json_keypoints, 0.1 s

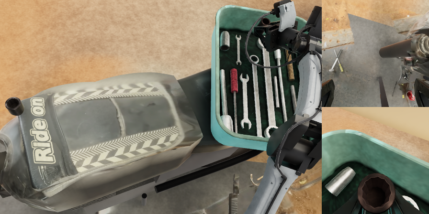R 572 -559 102, 85 19 -49, 24 -97 4, 30. L 280 358 168, 46 1 -89, -1 -100 -2, 98. Camera 60 -7 752, 42 -24 -88, -26 -96 13
{"right": {"points": [469.9, -581.9, 161.4, 565.6, -534.6, 101.2, 577.7, -582.7, 103.1]}, "left": {"points": [225.4, 357.1, 274.9, 279.7, 299.1, 167.3, 281.1, 417.3, 169.2]}}

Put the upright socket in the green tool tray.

{"right": {"points": [472.8, -585.3, 127.8, 567.9, -547.3, 64.5, 573.5, -566.5, 64.5]}, "left": {"points": [225.4, 356.9, 275.0, 279.8, 298.8, 167.5, 281.1, 416.9, 169.2]}}
